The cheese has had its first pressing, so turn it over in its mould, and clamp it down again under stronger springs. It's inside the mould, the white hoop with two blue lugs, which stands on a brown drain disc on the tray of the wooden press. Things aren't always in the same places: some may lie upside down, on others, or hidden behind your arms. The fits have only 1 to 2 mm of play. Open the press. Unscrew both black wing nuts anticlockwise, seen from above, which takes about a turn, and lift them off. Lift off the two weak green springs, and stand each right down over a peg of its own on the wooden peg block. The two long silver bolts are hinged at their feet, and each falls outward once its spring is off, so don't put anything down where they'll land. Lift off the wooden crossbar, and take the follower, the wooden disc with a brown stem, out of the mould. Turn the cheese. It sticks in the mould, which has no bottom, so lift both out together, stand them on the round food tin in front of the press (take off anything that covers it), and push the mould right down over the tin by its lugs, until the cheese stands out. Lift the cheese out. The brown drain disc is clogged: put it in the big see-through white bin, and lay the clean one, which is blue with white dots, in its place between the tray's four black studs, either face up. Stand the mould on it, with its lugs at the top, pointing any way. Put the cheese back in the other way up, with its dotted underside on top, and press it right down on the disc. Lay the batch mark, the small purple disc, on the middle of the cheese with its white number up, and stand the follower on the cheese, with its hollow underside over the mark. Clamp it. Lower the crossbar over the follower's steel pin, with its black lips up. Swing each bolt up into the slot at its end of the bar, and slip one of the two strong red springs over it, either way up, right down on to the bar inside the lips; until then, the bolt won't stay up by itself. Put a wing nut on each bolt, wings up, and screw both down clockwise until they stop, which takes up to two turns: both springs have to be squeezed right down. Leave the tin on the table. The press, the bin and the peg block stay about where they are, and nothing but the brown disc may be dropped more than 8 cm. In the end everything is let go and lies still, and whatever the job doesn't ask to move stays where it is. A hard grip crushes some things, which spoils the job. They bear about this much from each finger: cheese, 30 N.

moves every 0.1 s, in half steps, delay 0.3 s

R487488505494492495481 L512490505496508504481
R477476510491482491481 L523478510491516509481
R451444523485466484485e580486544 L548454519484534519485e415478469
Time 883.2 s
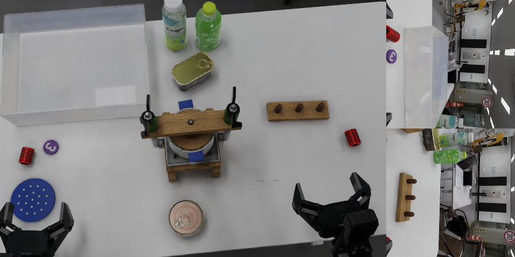C570 R561721310483523596598496518107e578687174 L416731301501505600600496499106e440691174

R435430530478454478500e599484580 L568440525477546526500e378470476
R426412535480448474500 L582424528475556532500
R428414533480450476500 L585422531475558532500
R432418533480452476500 L579418534477554530500
R438420534482454476500 L575418536479552530500
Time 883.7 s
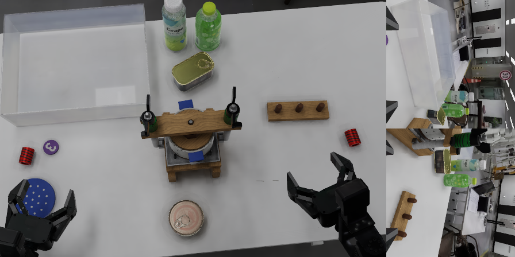C570 R549712315461544581587489548088e592683189 L429721306529525592594509468088e422687174

R438422534482456478500 L573420535481550528500
R440426534482458478500 L567422537481548526500
R440434536482458478500 L565424537481546524500
R438440536482456476500 L563424536483544524500
R432450539480456476500 L564424539483546526500
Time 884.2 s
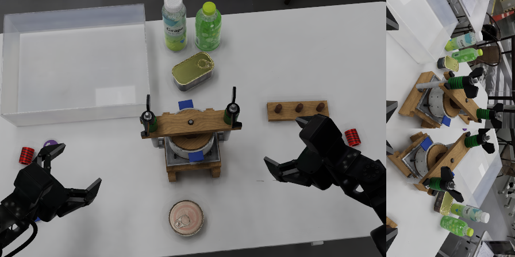C570 R532695320444567548557489581088e602672225 L448705312556554562566516427088e400679195

R427458543480456474500 L564422541481548528500
R438470538484464478500 L574426548481550530500
R455478530490472483500 L583432553479552530500
R480492518495486491500 L576450546483544524500
R493498509 L558462540490532519500
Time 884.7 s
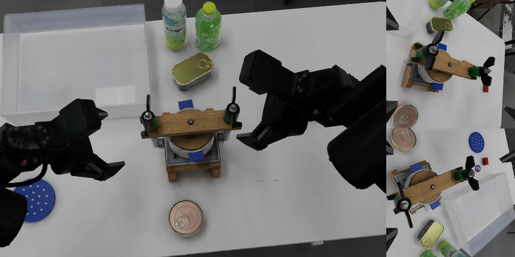C570 R516685327445582515524498597088e597652255 L463692317561575527531509405088e394665229

R502502502 L530482521495516512500
L511490511500504504500
L500498504
hold
hold
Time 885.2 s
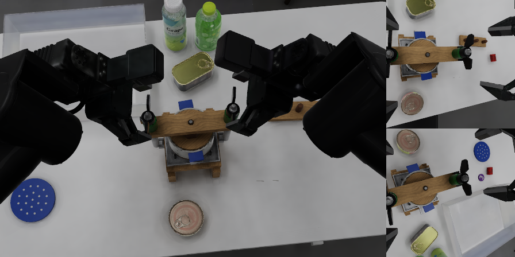C570 R512684330449586508515500599088e591645263 L477684325551586501502500400088e405650254

hold
R491508489 L495508489
R482514478 L488516479
R466524460500502500500 L476530461
R457530451 L469538451500502500500
R451534445 L469542447
R455534447 L471542449
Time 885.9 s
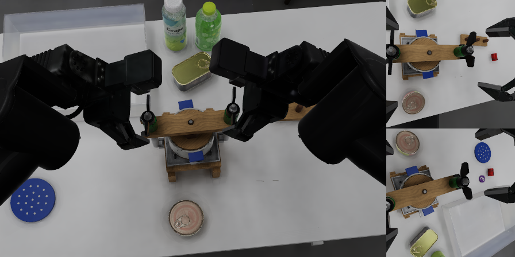C570 R510686327450586508515500599088e590647263 L476686322552586501502500400088e404651252

R472530463 L483536466
R488526481 L494532483
R503524494 L501526492
R502524496 L501526494
R511522493 L505524492
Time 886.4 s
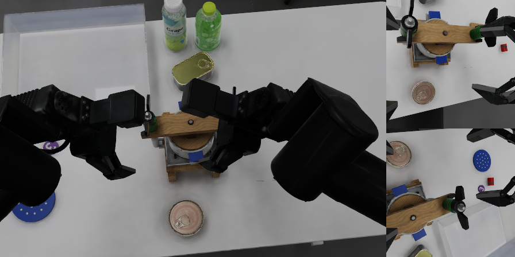C570 R501695317450586508515500599088e587654260 L470695312552586501501500400088e396655243

R517518490 L511522487
R550508483 L546512478
R577498477 L577504474
R590496505 L589496495
R581496532 L580494524
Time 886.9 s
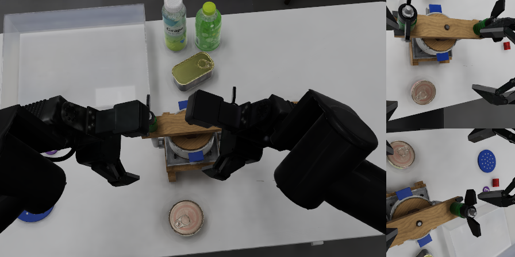C570 R504699314449586508515500599088e590657257 L472700311551586501502500400088e398658242

R557496556 L554494548
R534494566 L535494556
R498496560 L506494561
R479498552 L488494559
R447496543 L463496549
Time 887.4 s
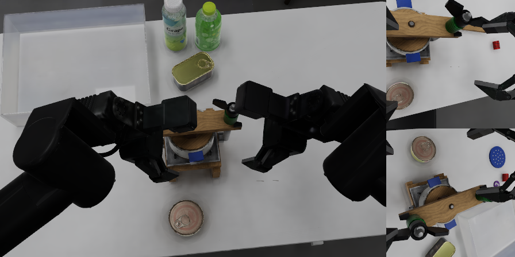C570 R521698320449586508515500599088e599653253 L489700314552586500501500400088e408660250

R434496540 L450496539
R422496514 L424496521
R424498494 L405494507
R444498478 L419498488
R465498472 L446500475
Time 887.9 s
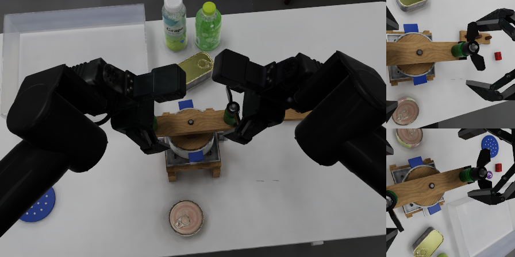C570 R509697331449586508516500599088e588652261 L481698326552586500500500400088e409656253

R482498474 L473502467
R484496476 L483502470
R494496483 L490502475
R499498488 L494500479
R512496503 L501500492
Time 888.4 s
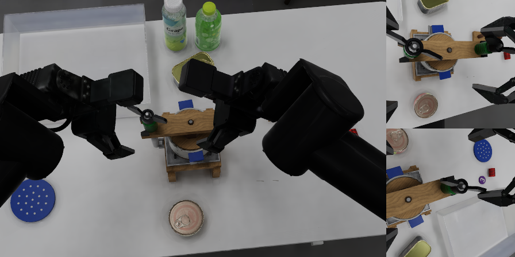C570 R500697326450586508515500599088e582654263 L468698322551586501501500400088e401655247

R523496514 L506498503
R530494519 L513498515
R532494521 L518496522
R532494521 L522494524
R532494521 L522494524
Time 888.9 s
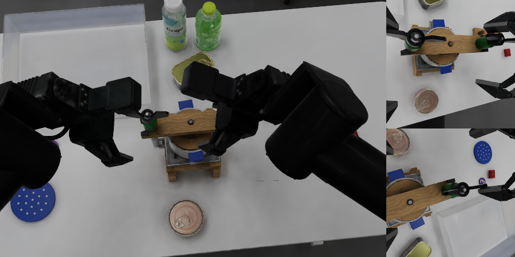C570 R501697326449586508515500599088e584654262 L468698320552586501501500400088e399655246

R532494521 L522494524
R530494521 L522494524
R530496521 L520494524
R530498519 L520494524
R523504514 L513502515
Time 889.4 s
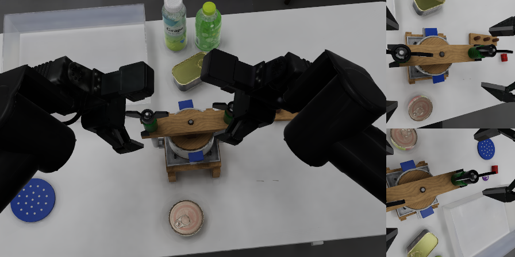C570 R508695330449586508515500599088e587651262 L473697325551586501502500400088e405655251

R513510507 L507508507
R506508503 L502508502
R504506500 L502504500
R502504500
hold
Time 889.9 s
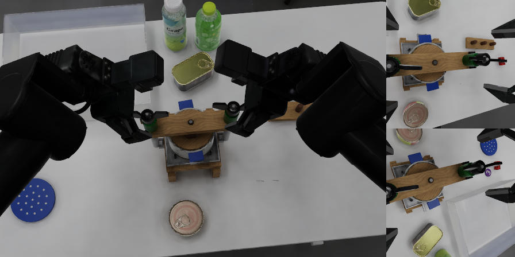C570 R513696334449586508515500599088e588650262 L476697329552586501501500400088e409654254

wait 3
R502500500500502500460 L500502498500500500460
R502500500500502500460 L500502498500500500460
R500498500500500500460 L500502498500500500460
R498498502500500502460 L498500500500500500460
R498498502500500502463 L498500500500500500463
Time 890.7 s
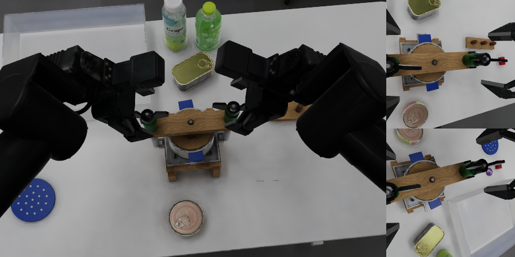C570 R513697334449586508516500599068e588651262 L476697329552586501501500400068e409654254

R500498500500500500475 L498500500500500500476
R500500500500500500486 L500500500500500500486
R498500500500500500485 L500500500500500500486
R498492500500500500485 L500492500500500500486
R500482500 L500484500
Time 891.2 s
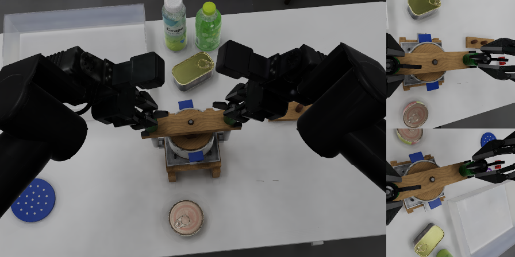C570 R513696334449586508516500599025e589651262 L476697329551586501501500400024e409654254

R500472500 L500474500
R500466500 L500468500
R500460500 L500460500
R502454500 L500456502
R530462463500502500490 L464466478
